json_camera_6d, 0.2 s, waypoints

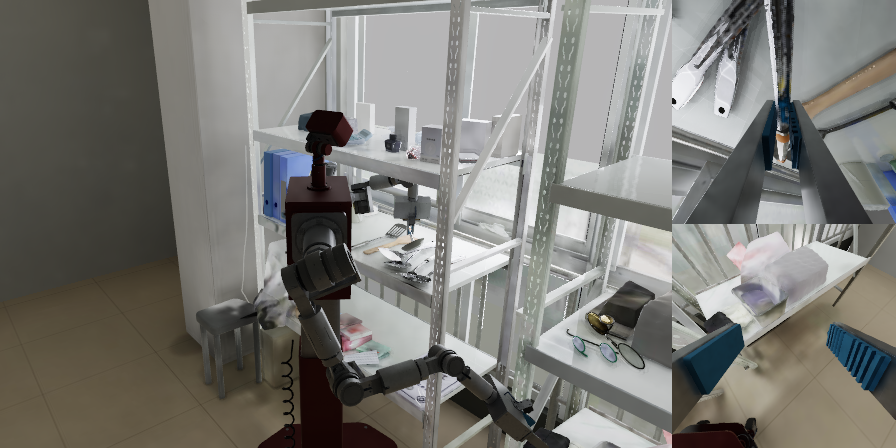R 501 526 1273, 74 63 23, 1 33 -95, 74. L 309 30 2111, 3 79 62, -100 -2 7, 10. Base. Head 50 46. Camera 825, 0 -94 -34
{"right": {"position": [0.501, 0.526, 1.273], "rotation": [0.674, -0.700, -0.235, 0.010, 0.326, -0.945], "gripper": 0.074}, "left": {"position": [0.309, 0.030, 2.111], "rotation": [-0.065, 0.619, -0.783, -0.997, -0.016, 0.070], "gripper": 0.010}, "base": [0.000, 0.000, 0.000], "head": [0.868, 0.798]}

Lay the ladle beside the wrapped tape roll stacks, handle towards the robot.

{"right": {"position": [0.501, 0.526, 1.273], "rotation": [0.675, -0.700, -0.235, 0.010, 0.327, -0.945], "gripper": 0.074}, "left": {"position": [0.288, 0.019, 2.140], "rotation": [0.116, 0.621, -0.775, -0.992, 0.040, -0.116], "gripper": 0.000}, "base": [0.000, 0.000, 0.000], "head": [0.867, 0.798]}
